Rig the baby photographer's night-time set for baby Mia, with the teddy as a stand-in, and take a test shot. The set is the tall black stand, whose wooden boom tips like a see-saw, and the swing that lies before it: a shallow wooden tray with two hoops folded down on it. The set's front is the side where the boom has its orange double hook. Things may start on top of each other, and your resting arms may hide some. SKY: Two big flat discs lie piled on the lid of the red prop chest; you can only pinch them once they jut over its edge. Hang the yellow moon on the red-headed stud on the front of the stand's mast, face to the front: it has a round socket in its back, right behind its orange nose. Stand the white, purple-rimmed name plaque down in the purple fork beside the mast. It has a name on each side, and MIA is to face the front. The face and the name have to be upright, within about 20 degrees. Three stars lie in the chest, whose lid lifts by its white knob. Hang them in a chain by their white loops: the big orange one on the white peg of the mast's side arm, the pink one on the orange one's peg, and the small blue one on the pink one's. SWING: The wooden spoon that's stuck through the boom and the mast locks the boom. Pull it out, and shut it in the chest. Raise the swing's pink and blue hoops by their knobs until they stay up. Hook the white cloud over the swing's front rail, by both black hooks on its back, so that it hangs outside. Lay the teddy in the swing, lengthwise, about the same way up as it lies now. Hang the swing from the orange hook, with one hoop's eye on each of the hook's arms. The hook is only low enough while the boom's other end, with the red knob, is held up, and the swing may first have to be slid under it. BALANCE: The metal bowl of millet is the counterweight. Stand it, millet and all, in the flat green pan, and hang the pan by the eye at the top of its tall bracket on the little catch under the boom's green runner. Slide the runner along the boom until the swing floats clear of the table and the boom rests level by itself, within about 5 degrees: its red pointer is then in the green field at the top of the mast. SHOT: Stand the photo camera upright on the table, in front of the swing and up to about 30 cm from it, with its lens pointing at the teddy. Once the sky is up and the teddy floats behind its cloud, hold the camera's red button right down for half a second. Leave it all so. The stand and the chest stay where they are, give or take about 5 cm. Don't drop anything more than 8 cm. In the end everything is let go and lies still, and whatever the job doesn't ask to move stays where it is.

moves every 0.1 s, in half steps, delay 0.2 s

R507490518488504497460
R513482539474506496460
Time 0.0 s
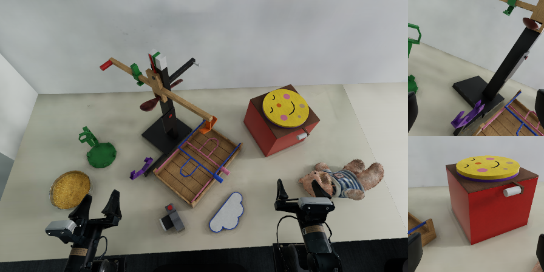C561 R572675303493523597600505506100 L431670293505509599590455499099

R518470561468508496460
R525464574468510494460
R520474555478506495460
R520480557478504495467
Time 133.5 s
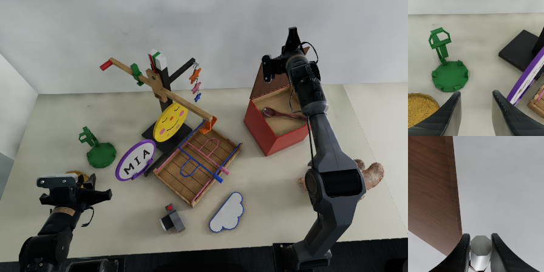C561 R569632398513548587479416550016 L423660302494553585600503505024

R530522434504500502490
R528522440
R528528440504500502490
R528534440
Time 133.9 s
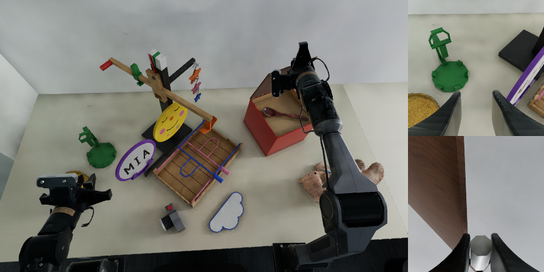C561 R574635386513546588480415548016 L423660302494553585600503505024

R526532446506500502490
R526538448506500504490
R526546446506498504490
R523544451504498504490
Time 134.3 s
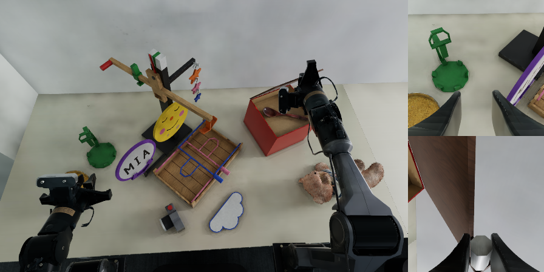C561 R579640375512545589480414546016 L423660302494553585600503505024

R523548455506500502490
R523554455506500502490
R521550459506500502490
R520556463506502502490
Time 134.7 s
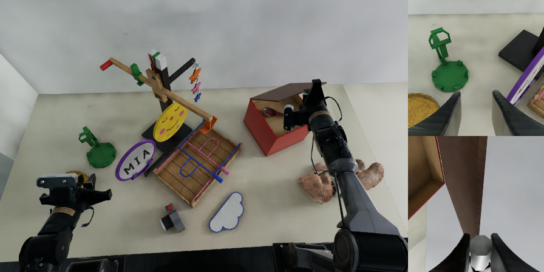C561 R583649366511543589481412545016 L423660302494553585600503505024

R518562465508502503490
R516556469508502503490
R516562473506502502490
R514566477506500502490
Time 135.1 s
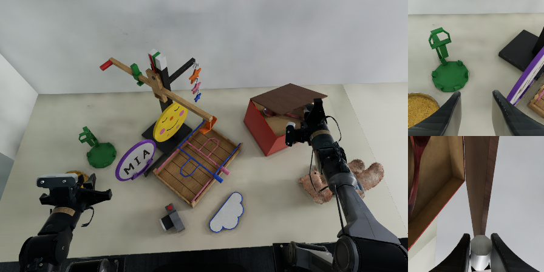C561 R586659359511541590482411543016 L423660302494553585600503505024

R511560481508500503490
R509562485508500503490
R509560489506500502490
R507556490
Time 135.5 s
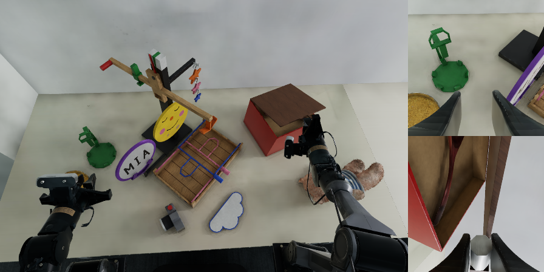C561 R588671354511539591483410541016 L423660302494553585600503505024

R506540494
R504534498504500500490
R504534498
R504534498
